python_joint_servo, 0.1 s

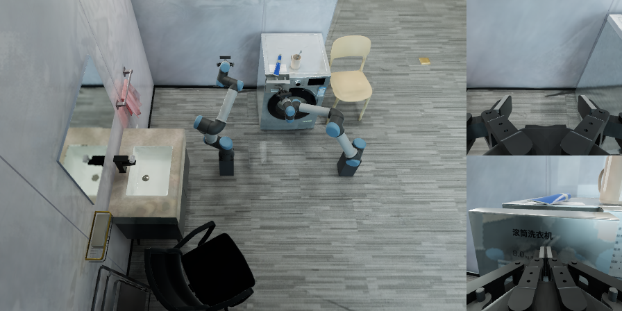R joints -114 -52 64 -182 -142 8, 392 116 785, 97 22 -11, 22 -97 1, 1. L joints 154 -107 77 -106 -70 -17, 499 603 983, 76 0 -64, 1 -100 0, 85. Camera -1782 527 3286, 51 0 -86, 1 -100 0
right.servo_j([-1.993, -0.903, 1.117, -3.173, -2.483, 0.140])
right.gripper.move(0.001)
left.servo_j([2.694, -1.874, 1.343, -1.859, -1.230, -0.302])
left.gripper.move(0.085)

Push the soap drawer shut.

right.servo_j([-2.013, -0.893, 1.097, -3.169, -2.464, 0.135])
right.gripper.move(0.000)
